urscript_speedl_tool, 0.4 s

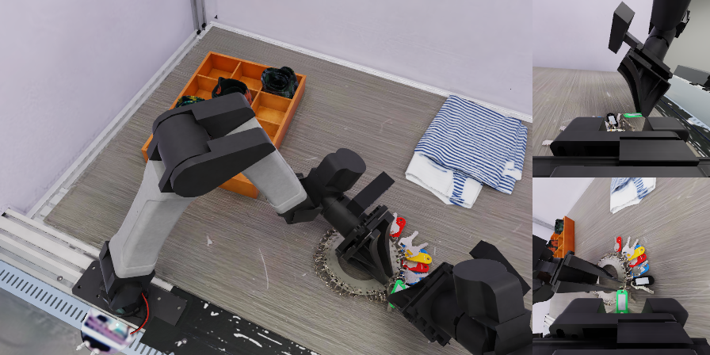R 221 658 212, -17 72 67, 70 57 -44, 18. L 218 687 272, 69 16 -71, -68 -18 -71, 18. Camera 719, 1 82 57, 100 -1 0

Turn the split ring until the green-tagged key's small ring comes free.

speedl(in_tool([0.000, 0.001, 0.001, 0.00, 0.00, 0.00]), a=5) # right
rq_move(255) # right
speedl(in_tool([-0.004, 0.004, 0.002, 0.00, -0.01, -0.02]), a=5) # left
rq_move(193) # left
